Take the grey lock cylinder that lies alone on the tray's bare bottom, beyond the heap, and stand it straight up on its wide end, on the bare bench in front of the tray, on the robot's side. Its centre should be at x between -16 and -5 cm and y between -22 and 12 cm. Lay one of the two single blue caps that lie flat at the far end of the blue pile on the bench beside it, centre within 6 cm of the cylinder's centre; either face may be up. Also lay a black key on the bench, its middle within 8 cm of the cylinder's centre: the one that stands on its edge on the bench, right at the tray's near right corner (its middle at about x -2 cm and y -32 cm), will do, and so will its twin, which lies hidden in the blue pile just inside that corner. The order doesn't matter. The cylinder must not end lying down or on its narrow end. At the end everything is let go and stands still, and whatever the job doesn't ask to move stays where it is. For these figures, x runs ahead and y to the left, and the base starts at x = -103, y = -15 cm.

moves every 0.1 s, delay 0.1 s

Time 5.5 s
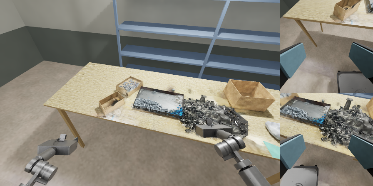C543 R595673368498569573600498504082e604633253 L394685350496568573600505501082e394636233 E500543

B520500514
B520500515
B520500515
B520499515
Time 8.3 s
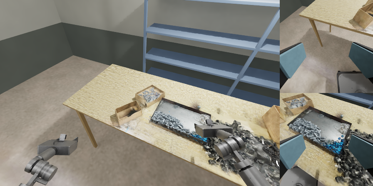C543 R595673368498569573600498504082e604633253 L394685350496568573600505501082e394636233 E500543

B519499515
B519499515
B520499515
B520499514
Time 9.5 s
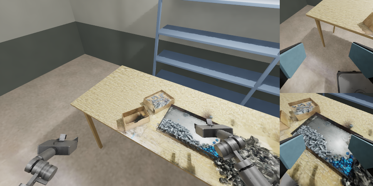C543 R595673368498569573600498504082e604633253 L394685350496568573600505501082e394636233 E500543

B520499514
B520499515
B520499515
B519499515
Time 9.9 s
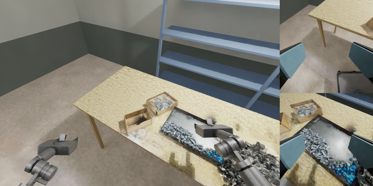C543 R595673368498569573600498504082e604633253 L394685350496568573600505501082e394636233 E500543

B519499514
B519499514
B520499514
B520499514
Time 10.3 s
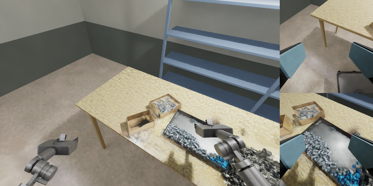C543 R595673368498569573600498504082e604633253 L394685350496568573600505501082e394636233 E500543

B520499515
B520499515
B520499515
B520499514
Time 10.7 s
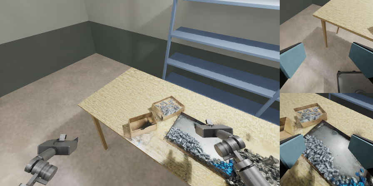C543 R595673368498569573600498504082e604633253 L394685350496568573600505501082e394636233 E500543

B519499514
B519499514
B519499514
B520499515
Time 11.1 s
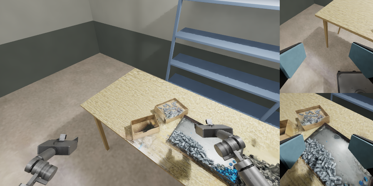C543 R595673368498569573600498504082e604633253 L394685350496568573600505501082e394636233 E500543

B520499515
B520499515
B520499514
B520499514
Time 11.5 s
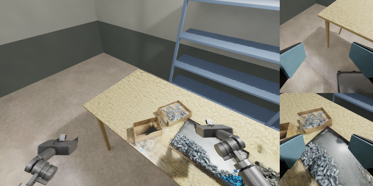C543 R595673368498569573600498504082e604633253 L394685350496568573600505501082e394636233 E500543

B519499514
B519499514
B519499515
B520499515
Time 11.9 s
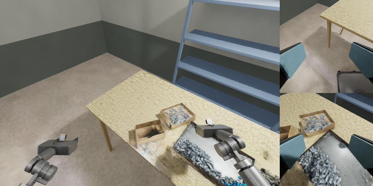C543 R595673368498569573600498504082e604633253 L394685350496568573600505501082e394636233 E500543

B520499515
B520499514
B515499510
B510499506
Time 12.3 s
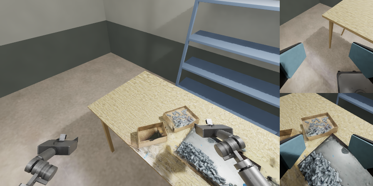C543 R595673368498569573600498504082e604633253 L394685350496568573600505501082e394636233 E500543

hold
hold
hold
hold
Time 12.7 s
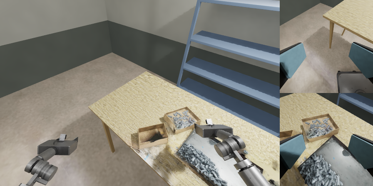C543 R595673368498569573600498504082e604633253 L394685350496568573600505501082e394636233 E500543

hold
R503500497498502501463
R505500494496504502463
R511499487492508504478e515496507
R516499481488512505500e520494511
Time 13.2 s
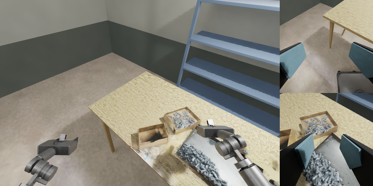C543 R597674365500573568600501499047e604633254 L394685350496568573600505501082e394636233 E500543

R523498477485514506500
R523498475483515508500
R524498475483517508500
R524498474482518508500
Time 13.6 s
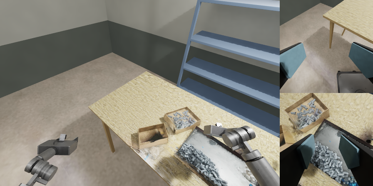C543 R606674355505588548597507476045e609630260 L394685350496568573600505501082e394636233 E500543

R524498473482517508500
R524497474482517508500
R524497474482517508500
R524497475483517508500
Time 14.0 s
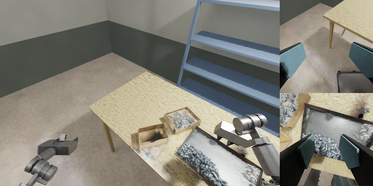C543 R617674342504598519586507449045e611626270 L394685350496568573600505501082e394636233 E500543

R521498477485516507500
R519498480487514506500
R513499486491509504500
R508499492494505503500
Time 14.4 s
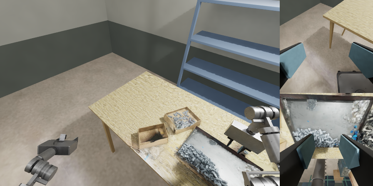C543 R626674333496600498572501431045e615622276 L394685350496568573600505501082e394636233 E500543

R504499496497503501500
R502499500
hold
hold
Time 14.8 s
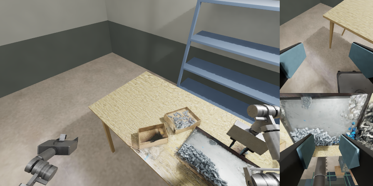C543 R627674331494600494569499428045e616621278 L394685350496568573600505501082e394636233 E500543

hold
R500507500e500507500 L500507501e500507500
R500514500e500514500 L500514500e500514500
R500518500e500518500 L500518500e500518500
R500518500e500518500 L500518500e500518500
R500518500e500518500 L500518500e500518500
